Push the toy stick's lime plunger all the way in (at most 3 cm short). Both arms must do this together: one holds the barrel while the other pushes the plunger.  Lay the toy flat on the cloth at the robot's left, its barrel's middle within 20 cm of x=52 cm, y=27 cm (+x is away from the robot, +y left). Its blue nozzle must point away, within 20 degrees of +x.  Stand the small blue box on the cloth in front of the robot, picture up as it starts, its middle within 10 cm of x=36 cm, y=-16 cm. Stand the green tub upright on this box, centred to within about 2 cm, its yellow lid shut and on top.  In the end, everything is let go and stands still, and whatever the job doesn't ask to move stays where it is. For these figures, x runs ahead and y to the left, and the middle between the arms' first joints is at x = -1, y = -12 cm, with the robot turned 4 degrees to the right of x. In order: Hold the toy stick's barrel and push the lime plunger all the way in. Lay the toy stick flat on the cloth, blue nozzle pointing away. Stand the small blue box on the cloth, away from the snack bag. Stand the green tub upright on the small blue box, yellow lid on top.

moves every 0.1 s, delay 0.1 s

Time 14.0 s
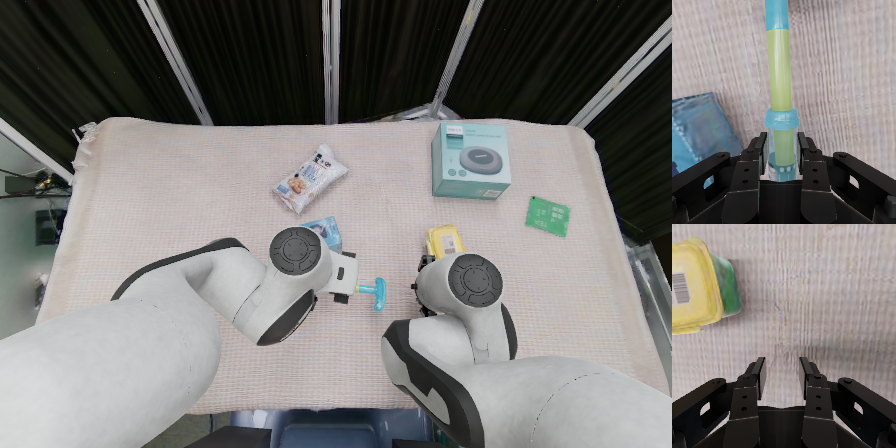C569 R547701291502599515500515401035e553556208 L487702296503600509480509402025e444559223

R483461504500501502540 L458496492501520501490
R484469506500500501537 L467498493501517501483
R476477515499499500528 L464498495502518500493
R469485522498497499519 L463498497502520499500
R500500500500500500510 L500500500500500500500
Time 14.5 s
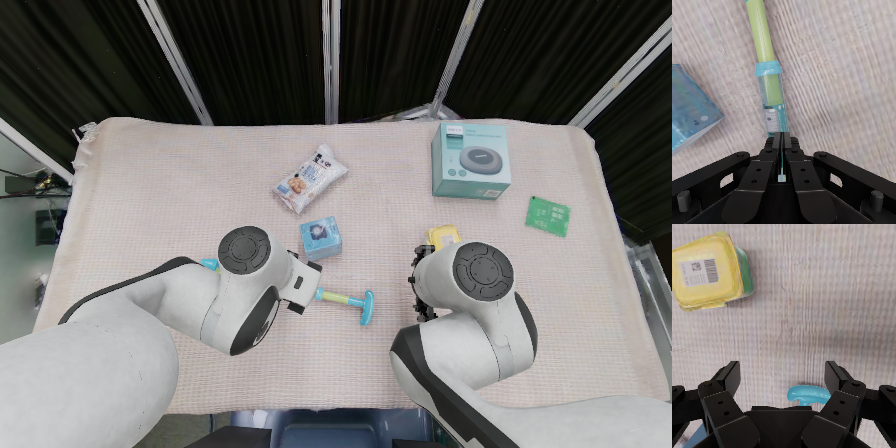C569 R541688291499599515500515401080e563553197 L472702294504600507458508410001e441556218

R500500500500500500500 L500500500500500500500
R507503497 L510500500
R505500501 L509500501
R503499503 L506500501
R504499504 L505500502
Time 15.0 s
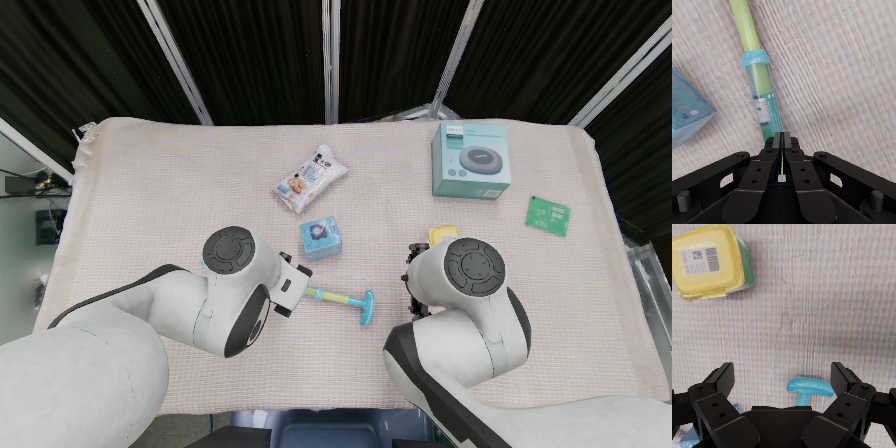C569 R539688291499599514500514401085e562553197 L469702293505600506454508412001e440556217

R504499503 L505500502
R504499503 L505500502
R504499503 L510501505499495501540
R504499503 L514503508498491501540
R504499503 L517509511497487503540
R503499503 L519515513495485503540
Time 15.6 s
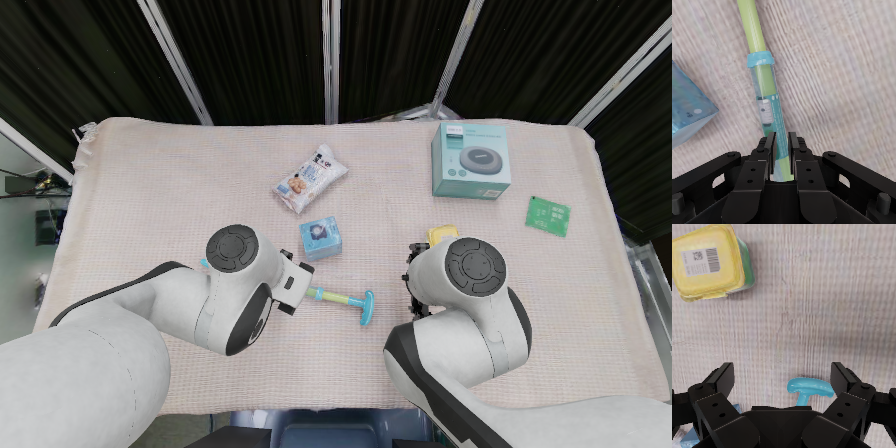C569 R539688291499599514500514401085e562553196 L471701294504600506458507409017e440556218

R501499503 L515523511495485503531
R500500502 L510528509495486503522
R499500502 L505526507496489503513
R499500502 L502524506497493502505
R499500502 L502520506498496502500
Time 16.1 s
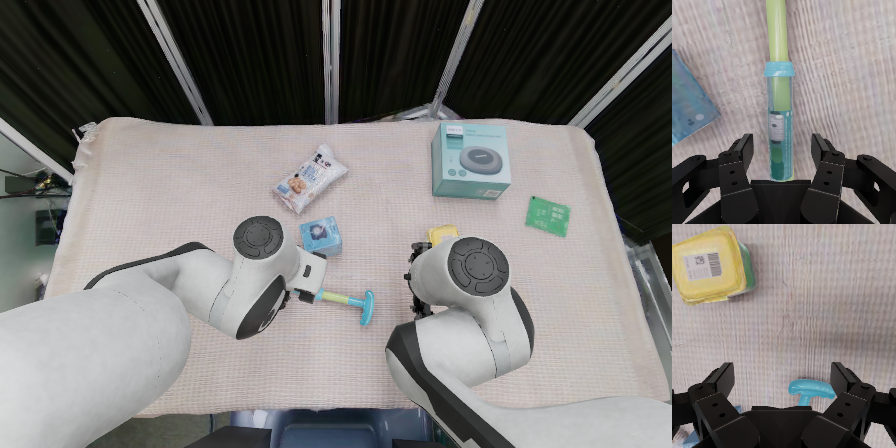C569 R540688292499599515499515401085e563553196 L475708295501600501474501403052e441559226

R499500502 L502517505
L502515505
L503514505
L503514506
L503514506
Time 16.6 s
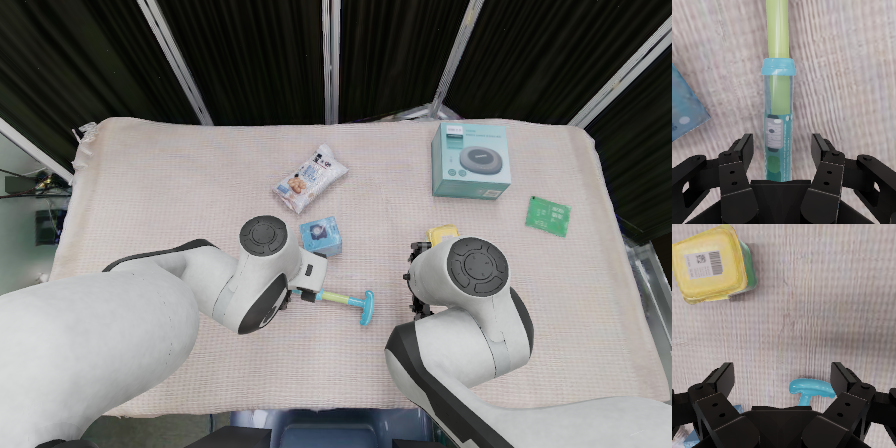C569 R539687292499599515499515401085e562553196 L474712295500600498475498403052e441562231

L504511506502500500460
L504508506502500500460
L504506506502500500460
L503505506502500500460
L503504506502500500469
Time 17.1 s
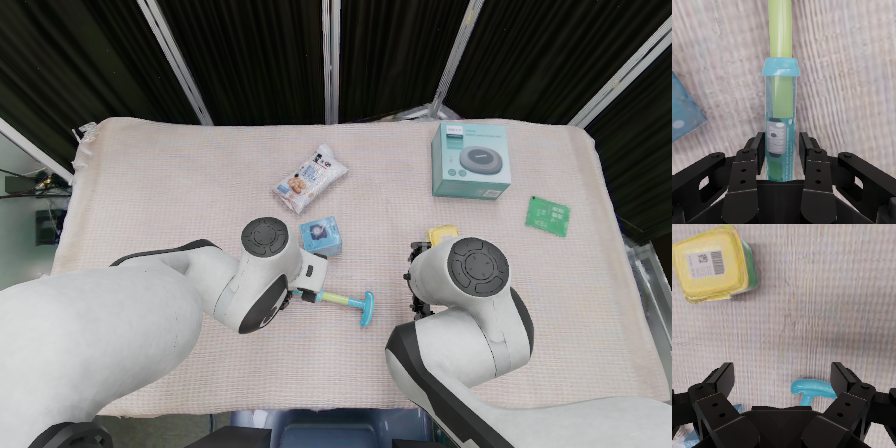C569 R539687292499599515500515401085e562553196 L474714295500600498475498403028e442563232

L503505505502500500475
L503505505502500500475
L503505505502500500475
L503505505
L503505505
L502505504
L502505504
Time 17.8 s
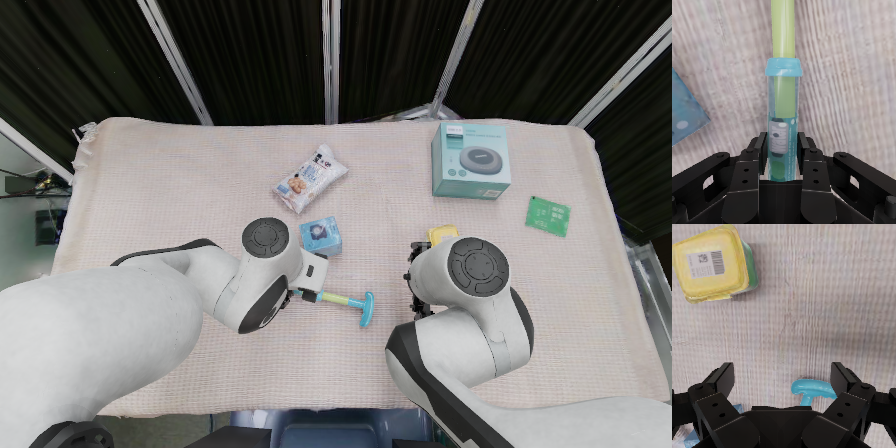C569 R539687292499599515500515401085e562553196 L475714296500600500474500403026e442563232

L502505503
L501505502
L501505502
L501505502
L501505502
R496500503 L498495502
R491500506 L495484502
R484499511 L484474503500503500490
R478499515 L473464503500506500490
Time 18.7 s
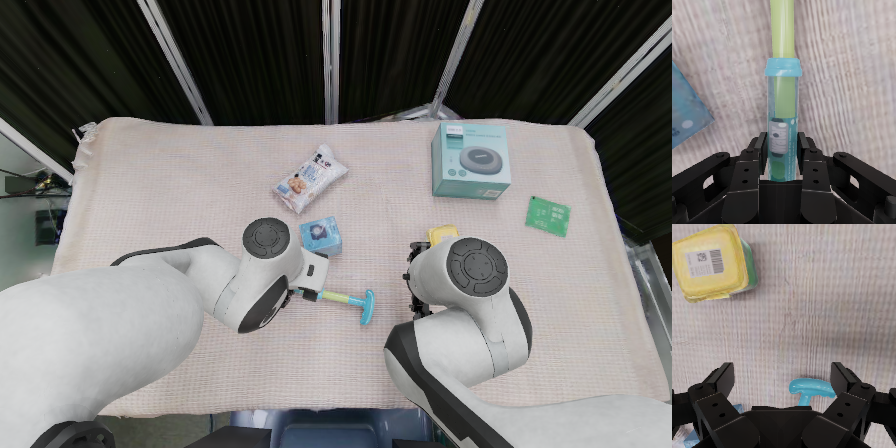C569 R539688292499599515500515401085e562553197 L475713297500600501475501403026e442562232

R476499518 L467460500499508500490
R469499523499498499500 L459464497499515501490
R464500527498497498500 L454472493499521501490
R470500522498497498500 L464481490498518501490
R468500523496495497500 L463488489498519500490
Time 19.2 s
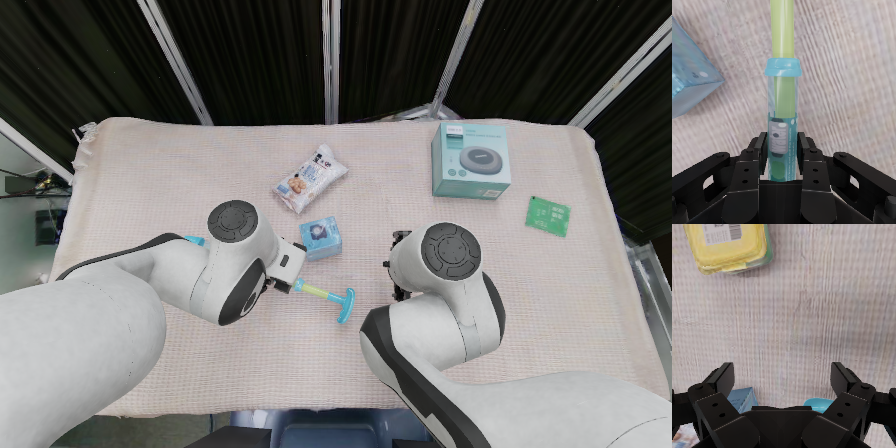C569 R529687298498599517501517401085e556554201 L463704301499600502461502408026e438559225

R466500524494493497500 L461491490498522500490
R472499520494494498500 L468493490498518500490
R468498523494493498500 L463493492498519500490
R465498524493492497500 L460493493498522500490
R471498520494494498500 L468492493499518499490
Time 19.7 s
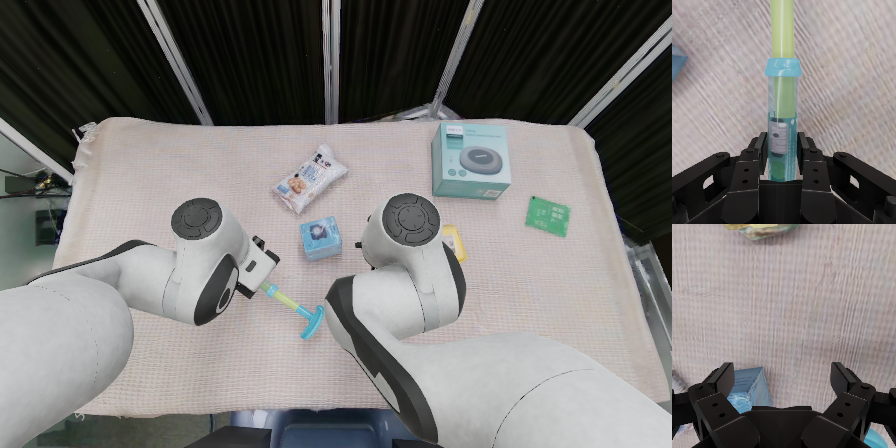C569 R518687306498599512510513401085e546557209 L449704301499600501439500421026e435558223

R467498522494493498500 L464492494499519499490
R464498524493492497500 L461492494499522499490
R470497520494494498500 L468492493499518499490
R467496523494493498500 L464493494499520499490
R464496525494492498500 L462493494499522499490
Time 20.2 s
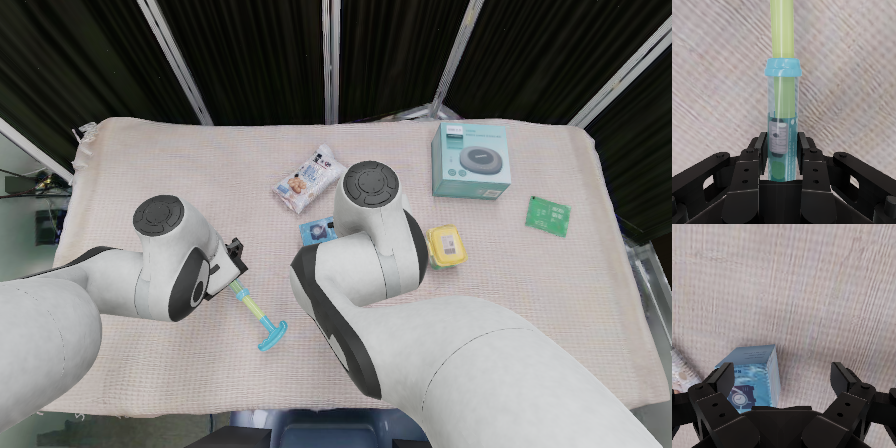C569 R507687313498600508518508402085e539561215 L436704302499600501422500437026e432558223

R471496520494494498500 L470493494499518499490
R469499523495494498500 L466493496499520499490
R467503525495495498500 L462493497499523499490
R474502521495496498500 L471493498499518499490
R480510517496497499500 L466494499499519499490
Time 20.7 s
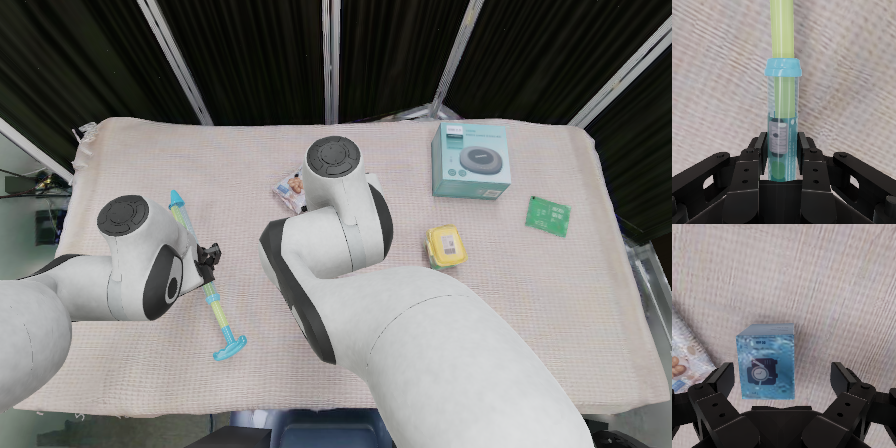C569 R497688320499600504525504403085e532565221 L424704302499600501410499457026e429558223

R485516513497499499500 L463495500499522499490
R491513509497499499500 L471496499499518498490
R493509507 L467501500498519498490
R494505506 L468505500498520498490
R495500505 L471506501498518498490
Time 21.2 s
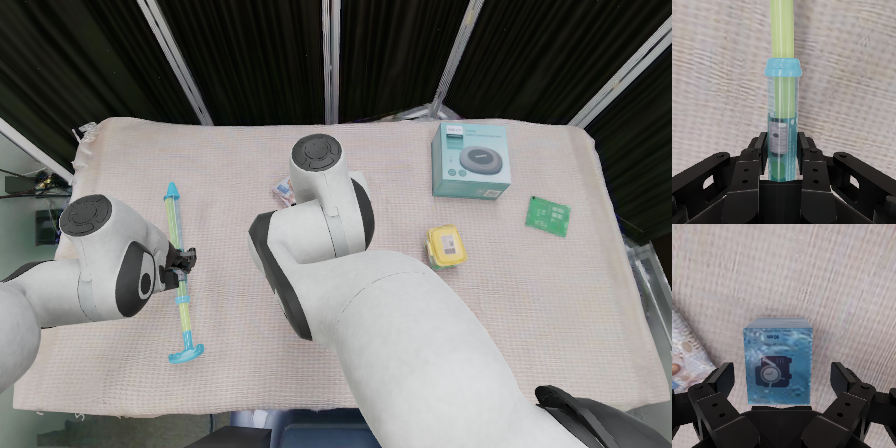C569 R494695322501600502527501404085e528571226 L411703303498600502402499478025e425558223

R495498505 L477511501498513498490
R495497505 L484515501499509498490
R494496505 L490516501499507498490
R494496506 L492515501500506499490
R494496506 L492513502500505499490
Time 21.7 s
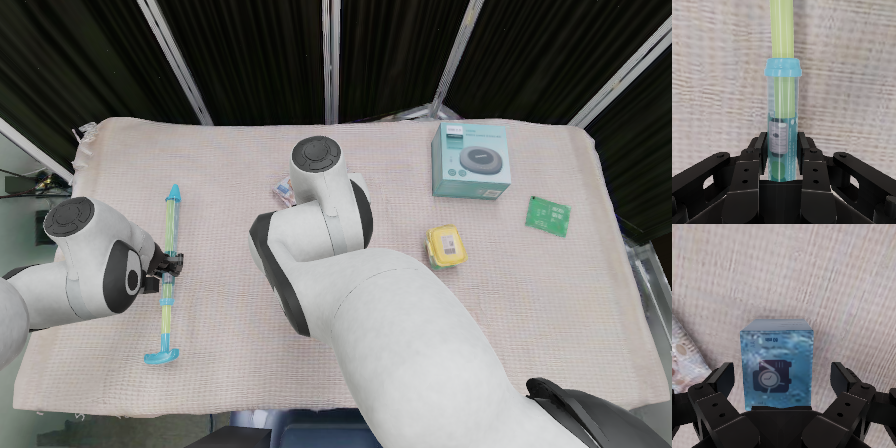C569 R494697322501600501527500404085e527572227 L404709303500600500400500490025e421561228

R494495506 L492510502500505500490
R495496506 L493508502500504500490
R495497506 L494507502500503500490
R494498506 L495507501501503500490
R494498506 L496506501
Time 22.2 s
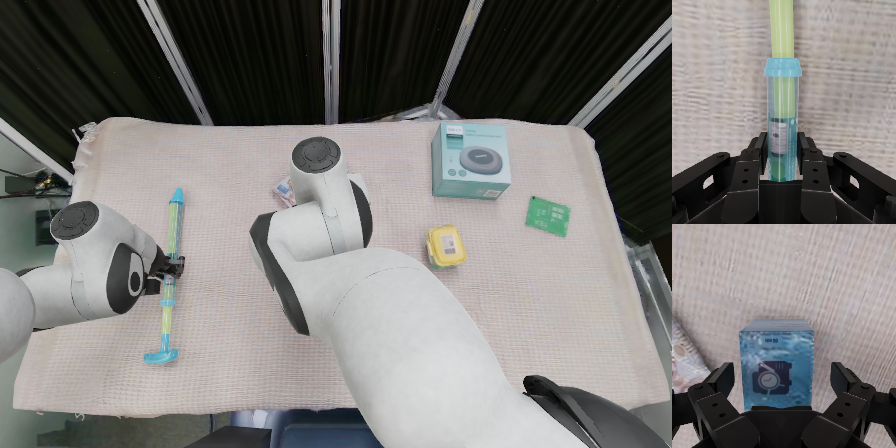C569 R494698322501600500527500404085e527572228 L403713303500600500400500492025e419563231

R494497506 L497503501
R494495506 L497501500
R494494506 L497501500
R494493506 L497501500
R495494505 L497501500
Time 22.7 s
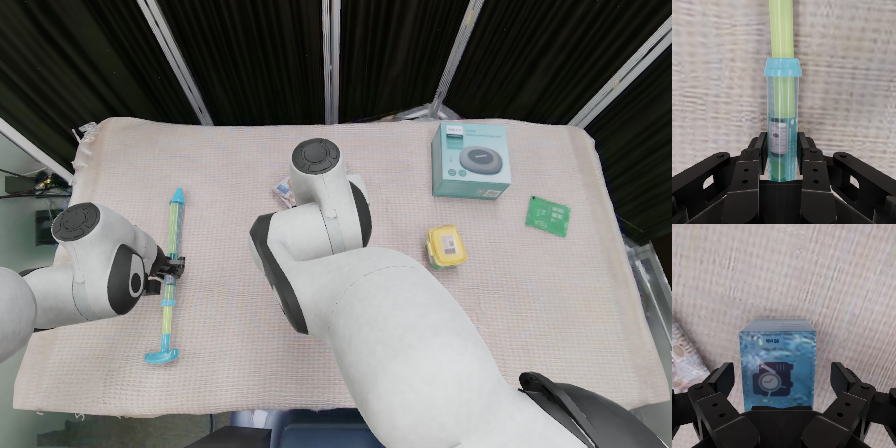C569 R493699323501600501527501404085e526573228 L403714303500600500400500493025e419563232

R497496502 L497501500
L497501500
L497501500
R501500498 L498501499
R501500498 L499501499
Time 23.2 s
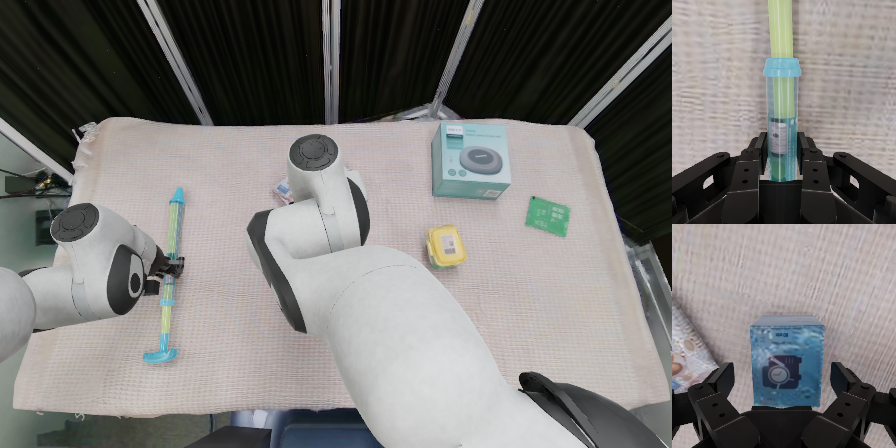C569 R492697324500600502527502404085e526573228 L402714303499600501400500495025e419563232

R501500498
R501500498
R501500498
R501500498
R501500498
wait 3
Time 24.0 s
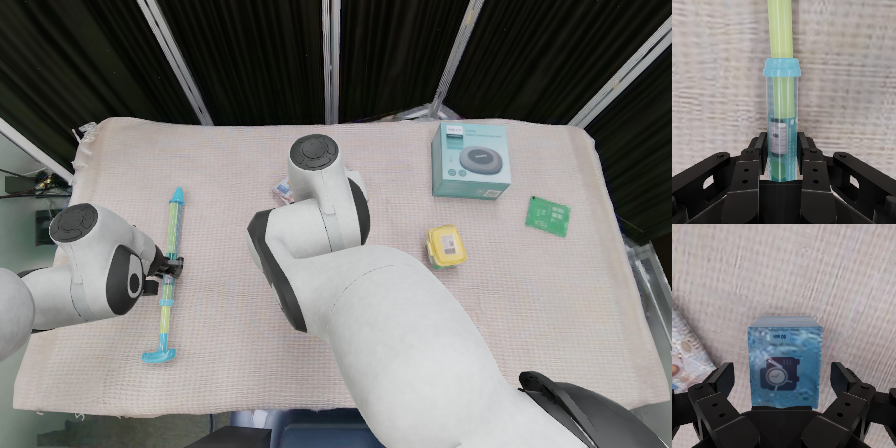C569 R492698324500600501527501404085e526573228 L402714303500600501400500495025e418563232

hold
R499506501 L500501499499500499540
R498512502501500501500 L500501499499500499540
R498520502 L500501499499500499540
R498525503 L501498501500500500540
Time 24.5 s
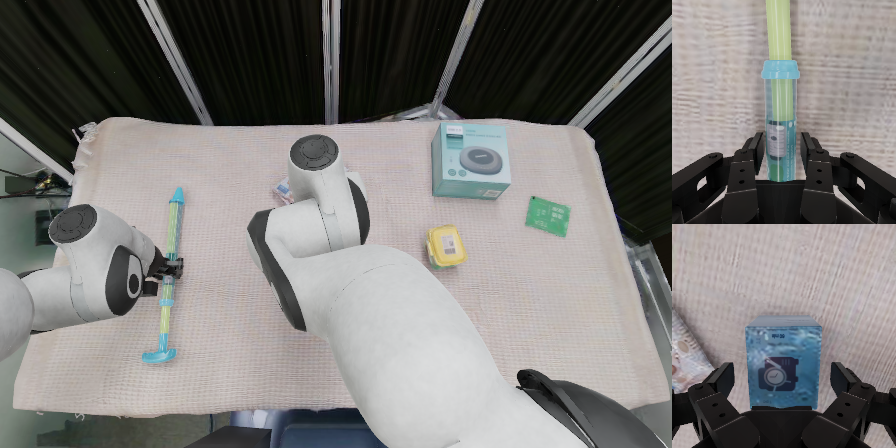C569 R492699323500600500527500404085e526573229 L402714303500600501400500495038e418564232

R499524505 L503485503500500500540
R499520506 L504473504501500500534
R498513506503500500460 L503458502500500500525
R498507506503500501460 L503446498500499500516
R498503506503500501460 L504438495500499500508
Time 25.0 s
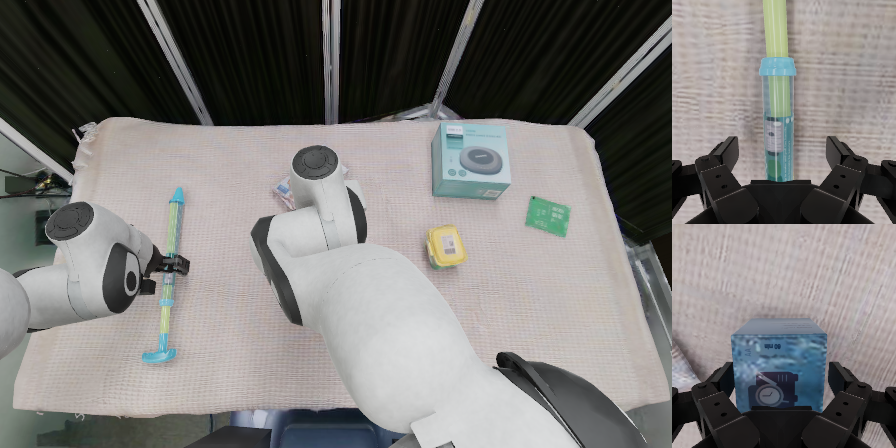C569 R492706323500600499527499404077e524576231 L401712304500600501400500495081e418563230

R498501506504500501460 L505434490
R499501505503500501460 L507434485
R499501505503500501460 L509436480
R499501505503500501460 L510451481
R499494504503500500490 L510453477
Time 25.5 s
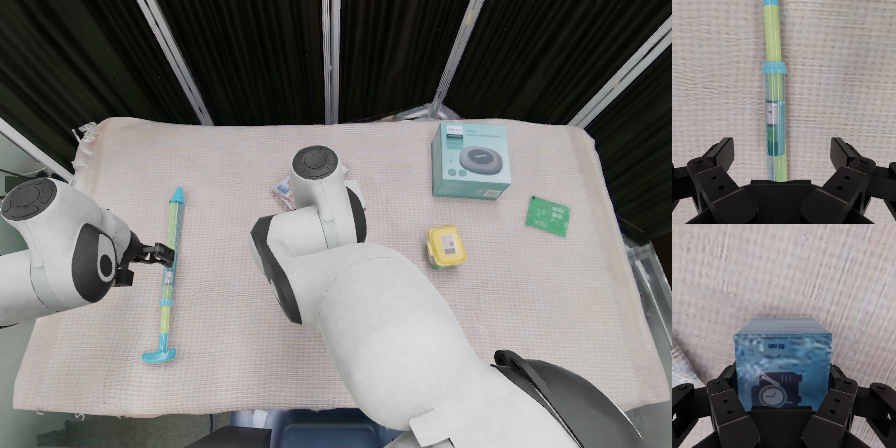C569 R492706323500600499527499404066e524577232 L400691303499600501400499495085e426556215

R500487502503500500490 L511453475
R501481500 L511449473
R506475488503507500490 L511449473
R511469476502513500490 L511451473
R517473464502520499490 L511465478
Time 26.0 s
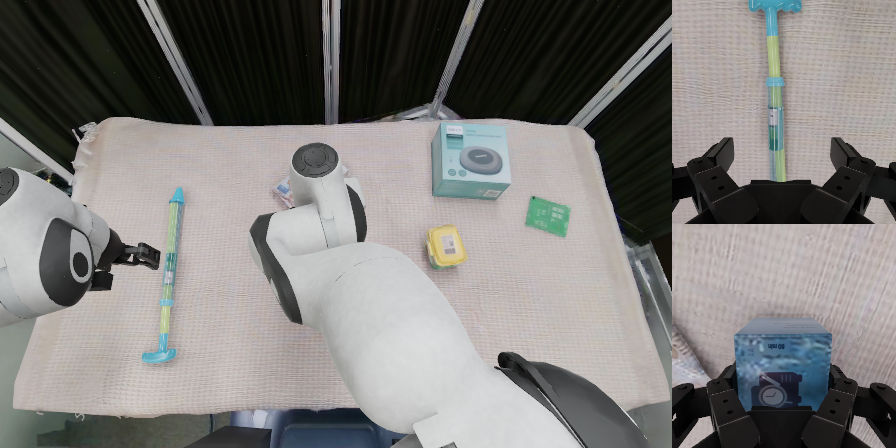C569 R492704324499600500525501403066e525575231 L400679298499600500400498495085e432553204

R520479454501525499490 L511477483
R521486448501527498490 L512487487
R522490447502528498490 L512492489
R522492448502528498490 L512493491500499497500
R522492449502528499490 L512492492500499497500
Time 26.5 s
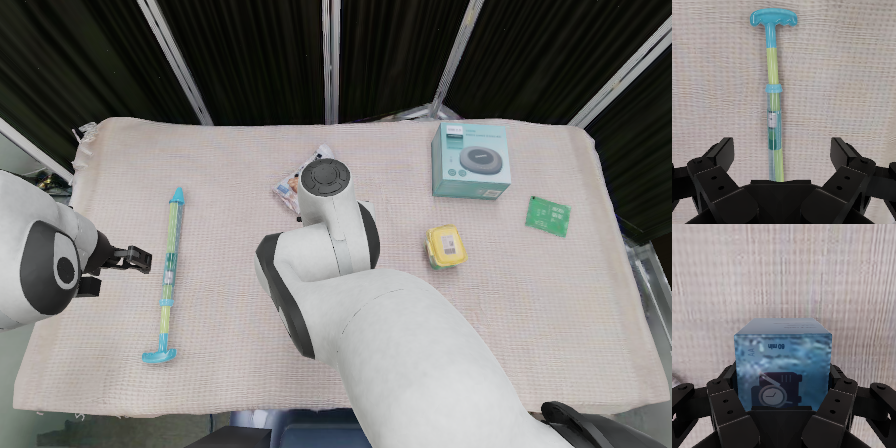C569 R496700312499600499495499400066e528568223 L399673295498600500400498495085e435552198

R522492449502528499490 L512492493e500499484
R522491450503528499490 L512492493e500499484
R521492449503528500490 L512492493
R520492449503528500490 L512492493
R519495450502527500490 L512492493
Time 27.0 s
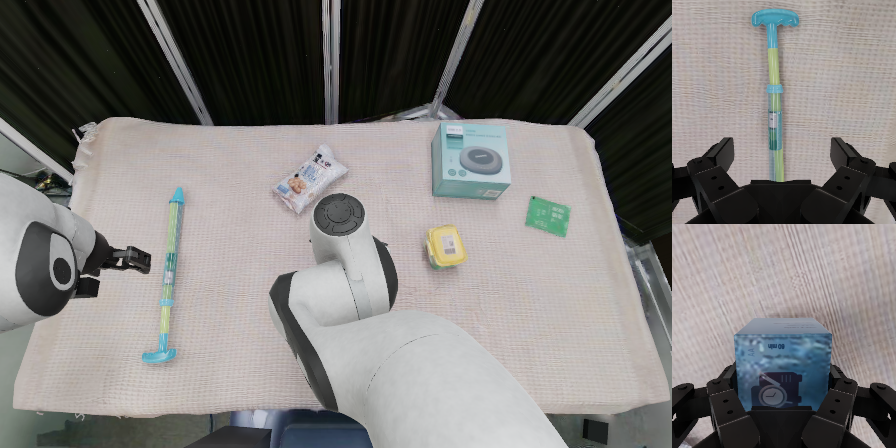C569 R503700296501600499458500409066e534562214 L400673295499600500400499495085e434552197

R518498453502524501490 L511493494
R515500459502520501490 L509493494
R511505468502513501490 L508494494
R508507475502508501490 L508493494
R506509481503505500490 L508493495
